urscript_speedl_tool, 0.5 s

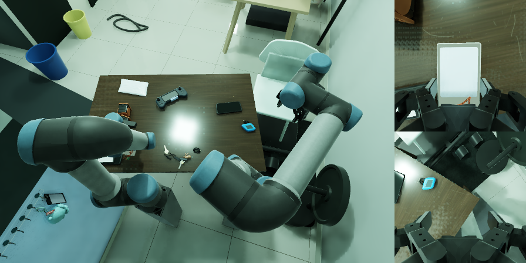R 384 773 504, 2 100 0, 53 -1 -85, 85. L -388 1096 493, 0 100 0, 98 -1 -21, 64. Camera 1172, -1 88 47, 100 1 0

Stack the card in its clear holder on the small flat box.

speedl(in_tool([0.000, 0.000, 0.000, 0.00, 0.00, 0.00]), a=5) # right
rq_move(0) # right
speedl(in_tool([-0.015, -0.050, 0.001, 0.00, 0.00, -0.60]), a=5) # left
rq_move(120) # left
